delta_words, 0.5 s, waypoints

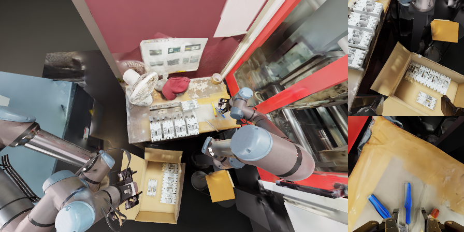R 489 926 371, 0 100 -1, -79 0 -61, 35. L -118 682 -106, 34 93 13, 35 0 -94, 88. Camera 974, 8 94 33, 100 -8 0

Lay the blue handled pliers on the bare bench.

R right 4 down 29 near 6 tipaway 0 close 1 L right 0
